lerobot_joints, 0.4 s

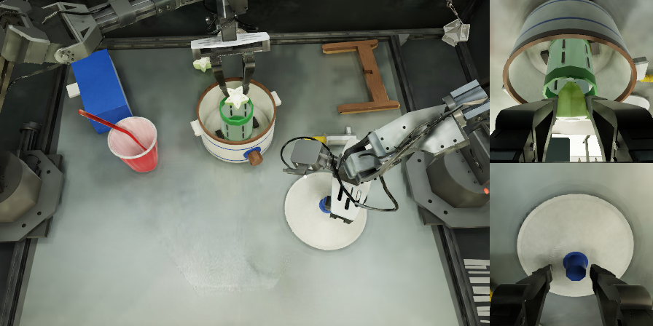R joints 13 -9 45 -8 48 39, -47 -195 67, 6 14 -99, -94 35 0, 41. L joints 30 40 -36 -25 97 -65, 172 -6 125, -46 -7 -88, 14 -99 1, 26. Camera -317 -14 778, 44 -1 -90, -3 -100 0
{"right_j1.pos": 12.9, "right_j2.pos": -9.5, "right_j3.pos": 44.7, "right_j4.pos": -7.9, "right_j5.pos": 48.5, "right_j6.pos": 38.9, "right_grip.pos": 76, "left_j1.pos": 30.2, "left_j2.pos": 40.0, "left_j3.pos": -35.8, "left_j4.pos": -24.6, "left_j5.pos": 97.1, "left_j6.pos": -65.1, "left_grip.pos": 49}

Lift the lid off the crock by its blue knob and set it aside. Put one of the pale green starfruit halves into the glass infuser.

{"right_j1.pos": 13.1, "right_j2.pos": -10.1, "right_j3.pos": 43.5, "right_j4.pos": -8.2, "right_j5.pos": 48.8, "right_j6.pos": 38.3, "right_grip.pos": 78, "left_j1.pos": 30.0, "left_j2.pos": 40.4, "left_j3.pos": -34.5, "left_j4.pos": -24.6, "left_j5.pos": 96.0, "left_j6.pos": -64.2, "left_grip.pos": 0}
